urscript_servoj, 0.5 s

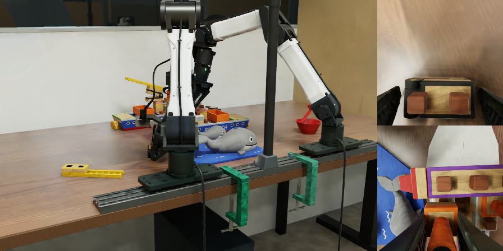R joints 28 127 112 -67 -14 -58, 391 6 119, 2 27 -96, 100 -4 1, 31. L joints -29 99 44 -38 -29 -96, 250 211 19, 19 46 -87, 92 -39 0, 87. Camera -784 651 379, 86 -46 -24, -47 -88 0
servoj([0.4825, 2.2131, 1.9632, -1.1686, -0.2422, -1.0183]) # right
rq_move(173) # right
servoj([-0.5139, 1.7263, 0.7728, -0.6679, -0.5095, -1.6842]) # left
rq_move(24) # left

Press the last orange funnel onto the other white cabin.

servoj([0.4837, 2.2609, 1.9968, -1.1750, -0.2507, -1.0331]) # right
rq_move(204) # right
rq_move(23) # left
